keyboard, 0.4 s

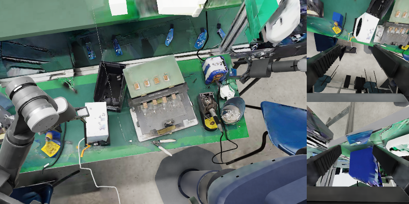R 395 1204 488, -63 74 23, -33 1 -94, 73. L -260 823 145, 1 100 -4, 93 1 38, 74. Camera 1226, 0 97 26, 100 0 0

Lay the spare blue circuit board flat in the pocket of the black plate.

R> a1 f4 s2 e2 x16
